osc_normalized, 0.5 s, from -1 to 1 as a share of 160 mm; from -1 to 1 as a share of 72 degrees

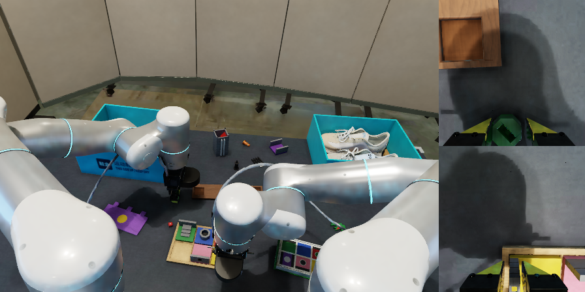R 474 -28 44, 13 -1 -99, 6 100 0, 19. L 723 185 14, 0 0 -100, -100 0 0, 32. Camera 15 -3 911, 75 3 -66, 7 -100 4

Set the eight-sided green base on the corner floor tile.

[0.000, -0.003, 0.054, -0.001, 0.000, -0.002, 0.57, -0.003, -0.010, 0.002, -0.002, -0.001, -0.003, 0.53]
